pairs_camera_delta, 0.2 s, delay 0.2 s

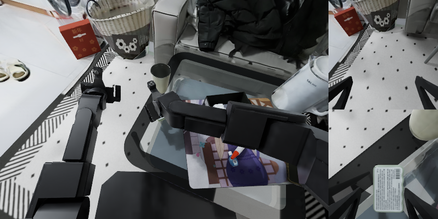R -27 6 624, -22 16 96, 87 -41 26, 68. L -256 -98 637, -10 -46 88, 99 8 15, 99. Base. Camera 581, 2 -49 -87

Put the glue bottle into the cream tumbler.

R: position x=+34 y=-18 z=-50 rotation rx=+4.1 ry=-7.9 rz=-8.0 grip=-14 | base forward=+0 left=+0 turn_left=+0.1
